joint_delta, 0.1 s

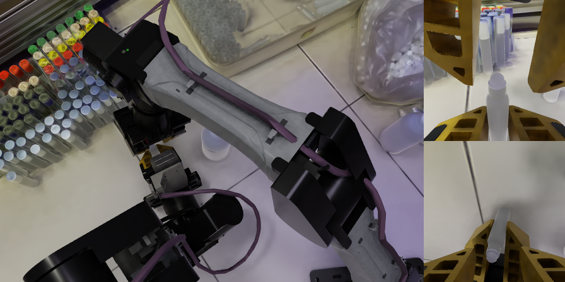R joints 46 132 119 -78 -14 22, 281 97 75, -19 16 -97, 37 -90 -22, 36. L joints -60 116 23 52 -79 -40, 271 100 33, 93 36 -13, 36 -93 -2, 14. Camera 104 15 701, 26 -3 -97, -11 -99 0

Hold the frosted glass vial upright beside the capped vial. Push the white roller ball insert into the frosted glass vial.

R513477592426558523501 L500500500500500500486
